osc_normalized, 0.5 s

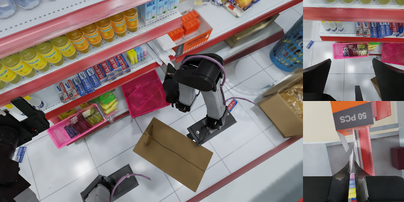R 346 -243 480, 75 -65 -10, -1 15 -99, 7. L 276 319 732, 84 1 -54, 1 -100 -1, 87. Camera 14 59 1154, 30 -17 -94, -50 -87 0

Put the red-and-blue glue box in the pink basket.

[0.000, 0.000, 0.000, 0.005, -0.002, 0.002, -0.60, 0.000, 0.000, 0.000, 0.000, 0.000, 0.000, -1.00]
